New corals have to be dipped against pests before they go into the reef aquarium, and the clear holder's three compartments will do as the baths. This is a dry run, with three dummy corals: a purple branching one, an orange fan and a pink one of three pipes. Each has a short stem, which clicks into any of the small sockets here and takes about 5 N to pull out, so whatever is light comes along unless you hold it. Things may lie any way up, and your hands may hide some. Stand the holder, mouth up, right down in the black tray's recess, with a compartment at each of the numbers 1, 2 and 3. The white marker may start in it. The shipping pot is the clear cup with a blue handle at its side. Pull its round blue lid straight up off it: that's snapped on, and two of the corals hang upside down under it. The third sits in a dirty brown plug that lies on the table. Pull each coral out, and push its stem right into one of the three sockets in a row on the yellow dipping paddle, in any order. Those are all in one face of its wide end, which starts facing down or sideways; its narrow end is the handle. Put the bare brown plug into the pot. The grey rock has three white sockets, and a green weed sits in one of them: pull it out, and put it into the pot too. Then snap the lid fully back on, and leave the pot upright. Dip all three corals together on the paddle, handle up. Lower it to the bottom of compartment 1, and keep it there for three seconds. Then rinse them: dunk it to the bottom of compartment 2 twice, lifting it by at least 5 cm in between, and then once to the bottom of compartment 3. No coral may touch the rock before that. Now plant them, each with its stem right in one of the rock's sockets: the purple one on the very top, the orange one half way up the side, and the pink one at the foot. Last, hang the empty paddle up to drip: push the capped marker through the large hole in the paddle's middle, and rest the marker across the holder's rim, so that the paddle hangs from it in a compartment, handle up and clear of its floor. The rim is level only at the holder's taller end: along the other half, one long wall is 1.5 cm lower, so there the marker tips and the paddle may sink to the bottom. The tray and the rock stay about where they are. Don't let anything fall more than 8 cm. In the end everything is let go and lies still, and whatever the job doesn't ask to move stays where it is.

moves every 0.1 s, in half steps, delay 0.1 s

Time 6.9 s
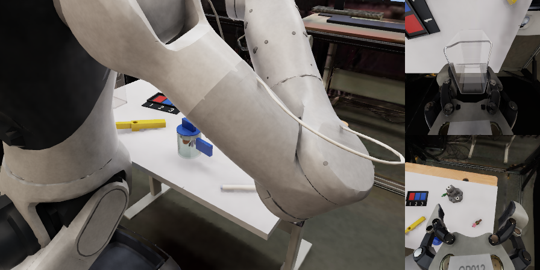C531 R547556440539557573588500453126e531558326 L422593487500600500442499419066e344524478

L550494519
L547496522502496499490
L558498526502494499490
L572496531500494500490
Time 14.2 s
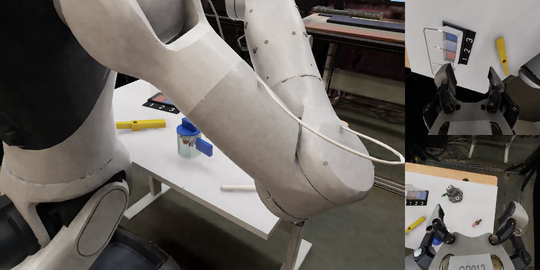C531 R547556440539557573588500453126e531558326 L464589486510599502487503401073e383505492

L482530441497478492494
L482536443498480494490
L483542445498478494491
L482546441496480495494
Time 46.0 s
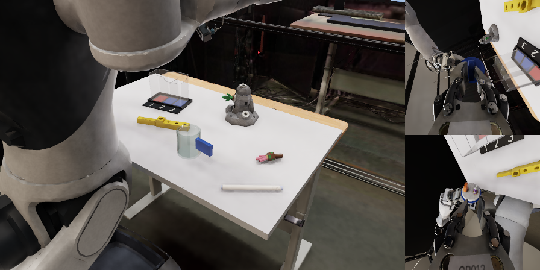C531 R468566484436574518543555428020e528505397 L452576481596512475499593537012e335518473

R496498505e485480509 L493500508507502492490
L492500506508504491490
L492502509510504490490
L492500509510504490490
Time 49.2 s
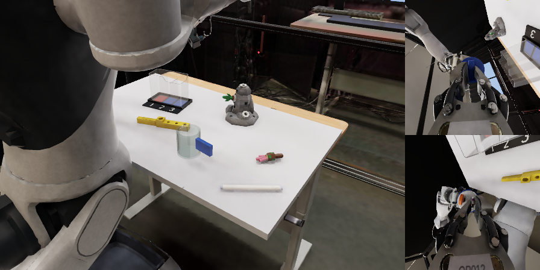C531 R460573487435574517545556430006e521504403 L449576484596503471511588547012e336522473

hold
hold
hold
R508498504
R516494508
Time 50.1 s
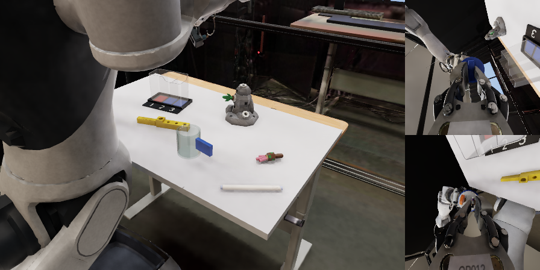C531 R462572488434573516545556430006e521504404 L449575484596503471512588547012e336522473

R515496506
R515496506
R516496508
R510496507
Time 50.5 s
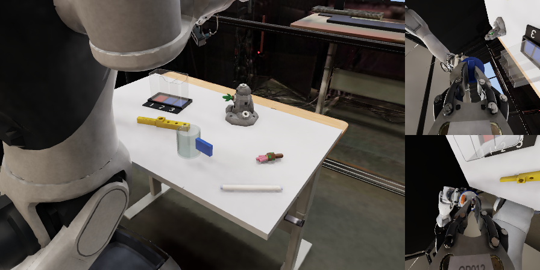C531 R464571489434573516545556430006e520504404 L449575484596503471512588547012e336522473

R505498504
hold
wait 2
R526494498508492497494
R549488495515484493494
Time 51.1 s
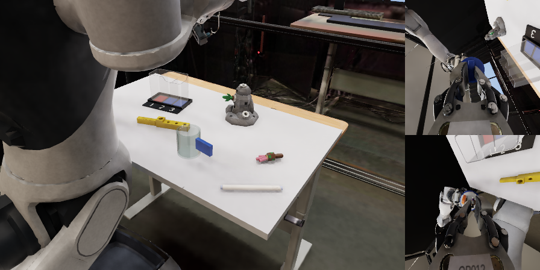C531 R466570489434574516546556431006e521504404 L449575484596503471512588547012e336522473

R541500484522480493494
R518516471525476493494
R501526459524470494494
R499526460522470493494
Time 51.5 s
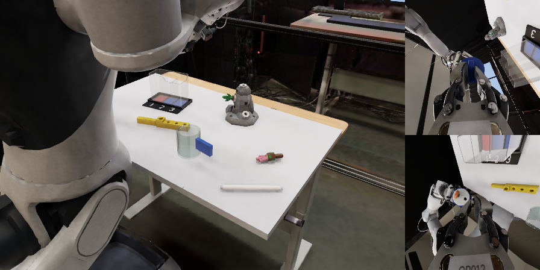C531 R472571485435574518559564450006e525502400 L449575484596503471512588547012e336522473

R502526463522472493494
R502526463524472494494e526512475
R506526465524472494494e526514475
R502524466525472496494
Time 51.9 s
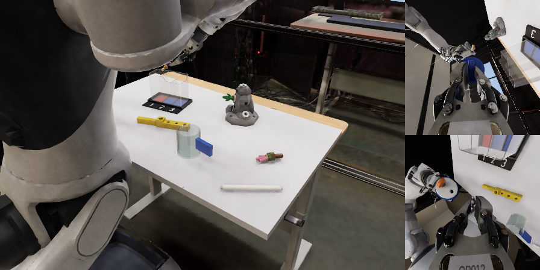C531 R472576479436575517569566472006e529502396 L449575484596503471512588547012e336522473

R501524469524470494494
R507526470522470493494
R508526474525472493494
R509528473524472494494
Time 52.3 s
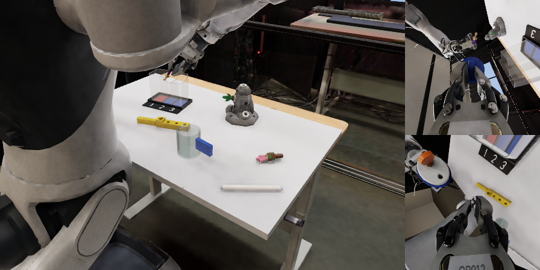C531 R473581473435574517576565504006e533504392 L449575484596503471512588547012e336522473

R509528473524472494494
R510528477524472494494e517518482
R509526475524472494494e517520482
R506524478525472496494
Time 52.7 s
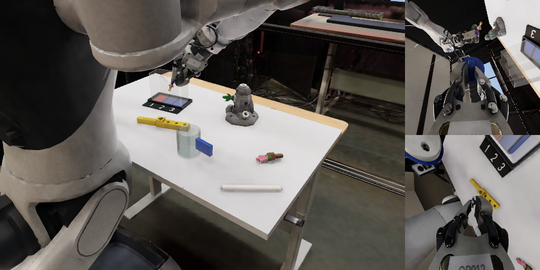C531 R476587468436575517575558531006e535506389 L449575484596503471512588547012e336522473

R506524475524472494494
R508528474522472493494
R508528474524472494494
R509526475524472494494
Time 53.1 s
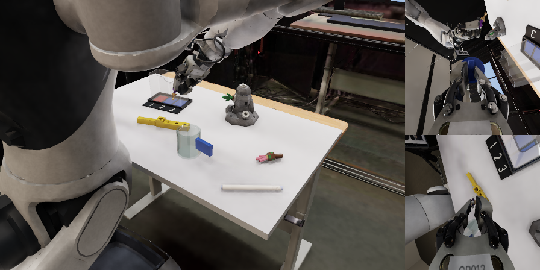C531 R477591464436575517570548554006e537508387 L449575484596503471512588547012e336522473

R510526474524472494494
R508526474524472494494e514528479
R508528474522472496494e514534476
R503524478523472497494
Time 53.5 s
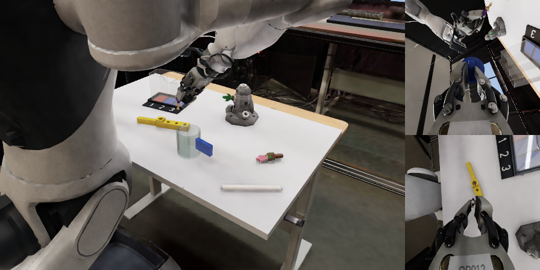C531 R480598459436575517556530577006e540511382 L449575484596503471512588547012e336522473

R509524485525472496494
R513522490522474496494
R510514497513486497494
R511510504507492500494
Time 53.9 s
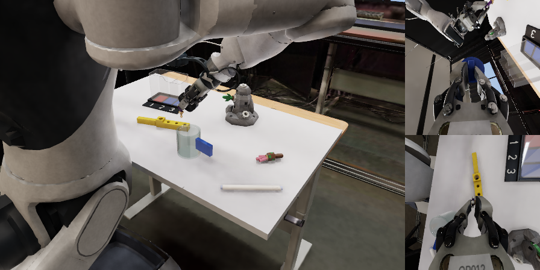C531 R482602456436575516541515590006e542517379 L449575484596503471512588547012e336522473

R512510506507490500494
R512510509509492498494
R509508508507494500494
R509506505506494498494
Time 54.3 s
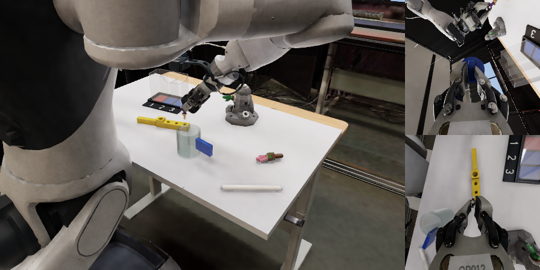C531 R484604457435574516535510593006e542519379 L449575484596503471512588547012e336522473

R510508507506494498494e496492511
R509506508507492500494e493490513
R511506504503496498494
R507502502
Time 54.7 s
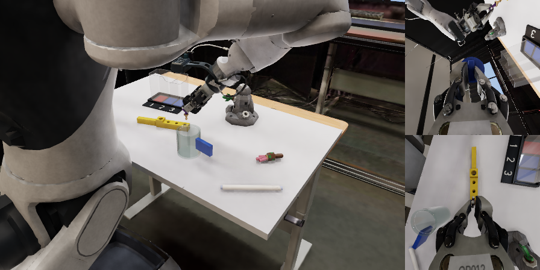C531 R486605458435574517530505595006e541519381 L449575484596503471512588547012e336522473

hold
hold
R497502502
R492502503
R490502503
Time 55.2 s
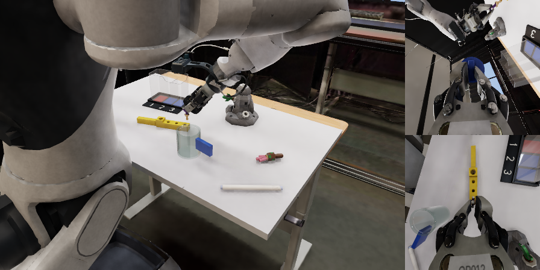C531 R486605459435574517530505595006e541518381 L449575484596503471512588547012e336522473

R487500503
R484500502e491482517
R486500501e489480519
R490502500
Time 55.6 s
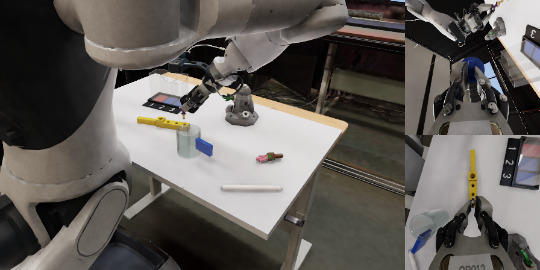C531 R483605460435574517531505595006e540517383 L449575484596503471512588547012e336522473

R488502501
R487502503
R487502503
R485500504e491488515
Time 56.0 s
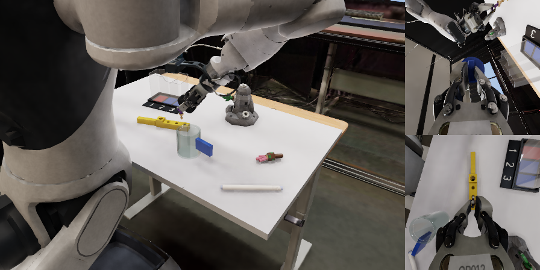C531 R481606460435574517530505595006e539516385 L449575484596503471512588547012e336522473

R487500503e489486516
R490504500
R491510502497500500494
R490508500
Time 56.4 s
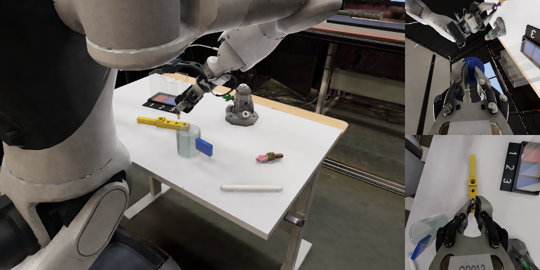C531 R479606461435574517531505595006e537514387 L449575484596503471512588547012e336522473

R497510500
R500512500
R500512500
R500512500
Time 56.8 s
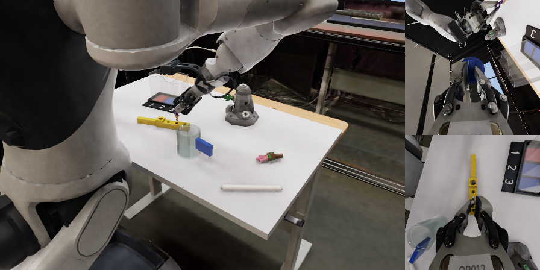C531 R478608461435575516530506595006e536515388 L449575484596503471512588547012e336522473

R500512500e493494510
R500510500e491490512
R503508500
R502506503
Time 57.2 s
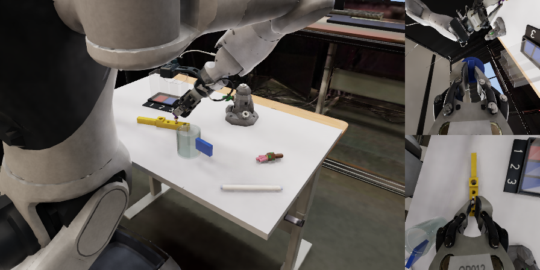C531 R478610461435574516530506595006e535515390 L449575484596503471512588547012e336522473

R500506503
R500508500
R500508500
R500506500
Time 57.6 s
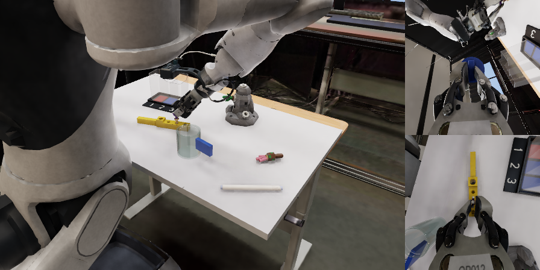C531 R478611461435574516530506595006e535515390 L449575484596503471512588547012e336522473

hold
Re496494505
Re496492505
hold
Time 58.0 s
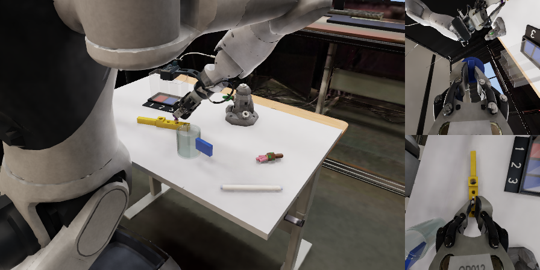C531 R477611461435574516530506595006e535515391 L449575484596503471512588547012e336522473

R501504502
R501506502
R502508503
R504508502
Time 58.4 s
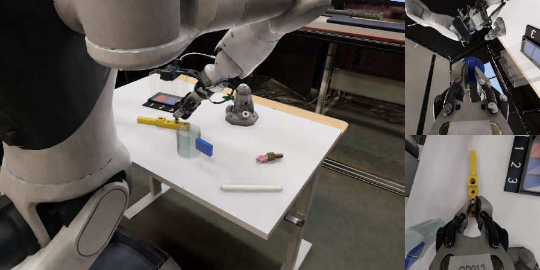C531 R478612461435574516530506595006e534515391 L449575484596503471512588547012e336522473

R503508498
R502506496
R501508494e496492505
R500510493e495492506
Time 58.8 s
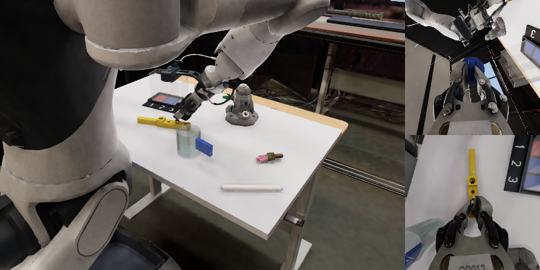C531 R478613461435574516531506595006e534515391 L449575484596503471512588547012e336522473

R500508497
R503508500
R502510499
R502510496
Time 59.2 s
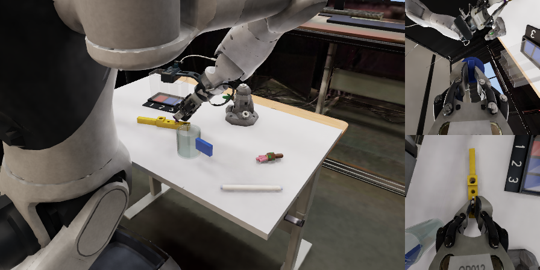C531 R478613461435574516531506595006e533515392 L449575484596503471512588547012e336522473

R504510495
R504510495
R504510495
R504510495
R504510495
R504510495
R504510495
R504510495
R504510495
R504510495
R504508495499500498516
R502504496499500498516
R502502496499500498513
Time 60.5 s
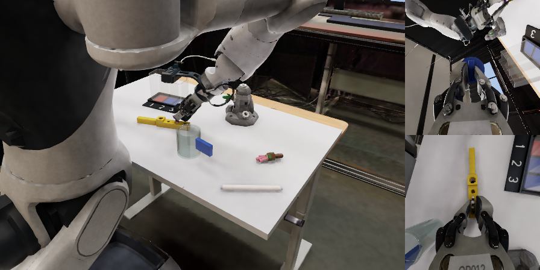C531 R478614461435574516531506595013e533515392 L449575484596503471512588547012e336522473

hold
R514476489
R529452482
R526456488
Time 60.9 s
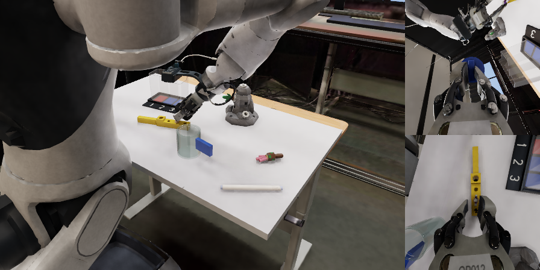C531 R479611460435574516530506595021e534513391 L449575484596503471512588547012e336522473

R521458484491512505500
R519452473483524511500
R526448472483530511500
R524452472480530510500
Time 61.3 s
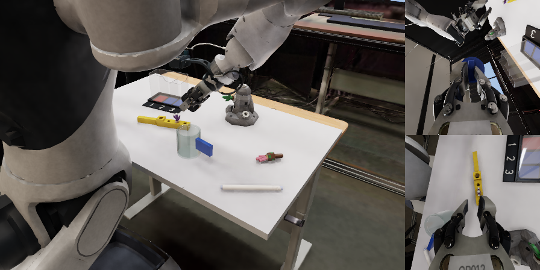C531 R483603457434573517539513591021e538506386 L449575484596503471512588547012e336522473

R519458475482524509500 L530496497496496505490
R515462481486520508500 L560490492495494509490e507518500
R511468481488518507500 L569480485495498506490e511524501
R512468483486520508500 L568478483504496502490
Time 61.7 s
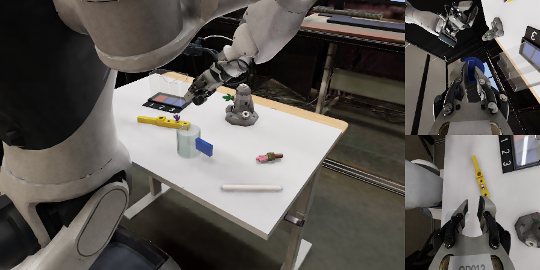C531 R487594452432570521554528580021e540499379 L454576484596507474506589546012e337523473

R512466486485522509500 L568480480516494501490
R511470489488518507500 L560478479516496498490
R513468490488520507500e508484468 L560478479520496497490
R515464493485524509500e509486465 L567480479526494498490
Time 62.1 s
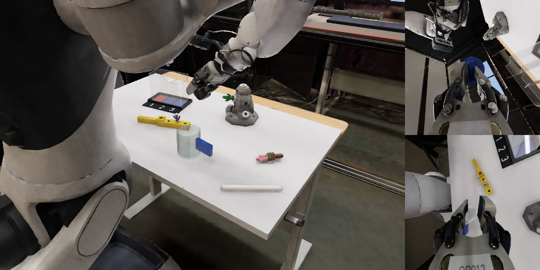C531 R490587449431568524563540566021e541493374 L468573480597512479501584554012e340527474

R510468497488518507500 L554478478520496497490
R511468501489518506500 L554478478520496497490
R517464502485524509500 L563482480526494498490
R515472503488518507500 L553480477519498495490
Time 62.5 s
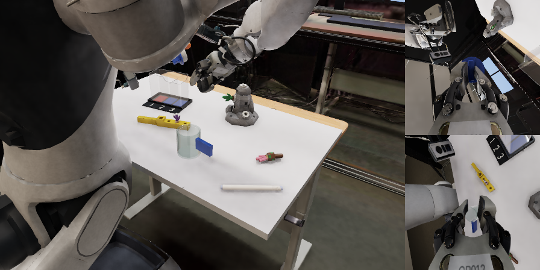C531 R492581449431567528569549553021e542490370 L478572478598516485498575566012e344531475

R520470510488518507500e504496482 L546484477521498494490
R525460516483526511500e505496481 L550488479529494495490e565440561
R530450530483530511500 L544488469535498496490
R529452531483528511500 L532494470535500496490
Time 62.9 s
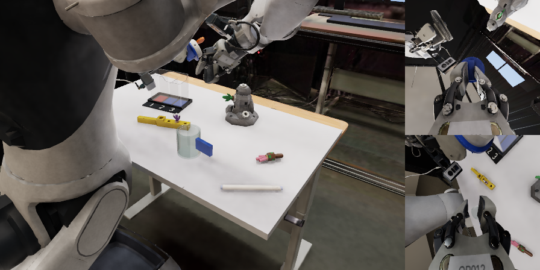C531 R496573451432566532573561532021e542488366 L490568474599513493497560580012e355527482

R528452534483530511505 L523498474535500496490
R527452535482530509505 L519500475536500495490
R524452537482528509500 L509500483520502497490e560452519
R521452540481528512500e498498501 L503504488506504501490
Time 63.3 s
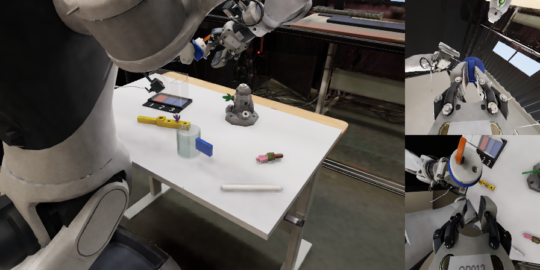C531 R501564458434565537572569506025e541485366 L494567470599510498498541591012e370514490

R518456537483526511500e501500502
R513460533487522510500 Le522478506
R510470525489518506500 Le528470506
R507482515494510502500
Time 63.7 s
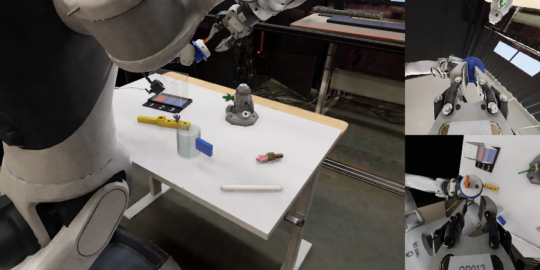C531 R505556464436565541566574485025e540484367 L495567470599510497498540592012e374510492

R504484512497508502500
R505484514495510504500 Le522478503
R505482514495508504500 Le531470504
R504484512495506504500
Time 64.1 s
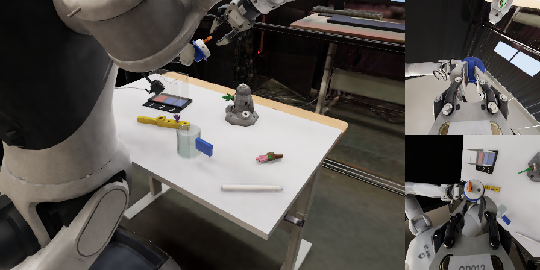C531 R506554467438566542563574477025e539483367 L495567470599510497498540592012e378507492

R503486510497506502500
R503488510497506502500 Le523480500
R503488510497508502500 Le530474500
R503488510497506502500
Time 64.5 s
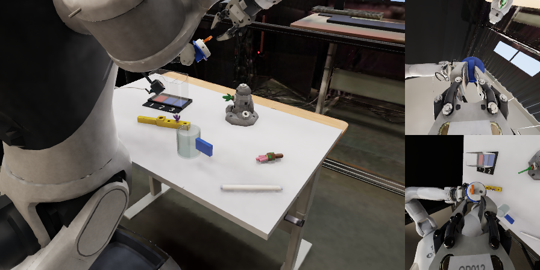C531 R507551469438566543560575472025e539482368 L495567470599510497498540592012e382503492

R501492504
R500496503
hold
hold
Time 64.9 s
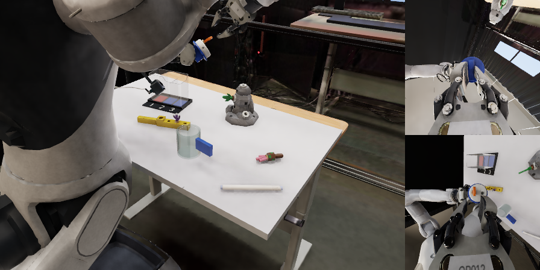C531 R507550470439566544559575470025e539482369 L495567469599511497499539592012e383502492

R488510507
R479520511498502501500
R475524510
R482516503
R485512504
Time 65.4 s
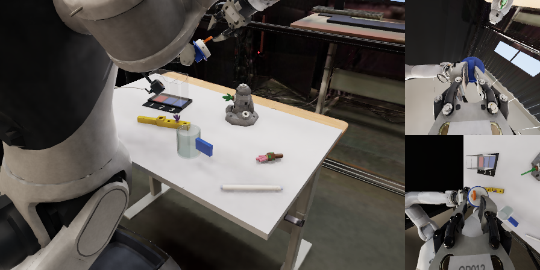C531 R504553472439566544559575469025e538483371 L495567469599511497499539592012e383501492

R486512505
R484512505
R486510505
R488508504
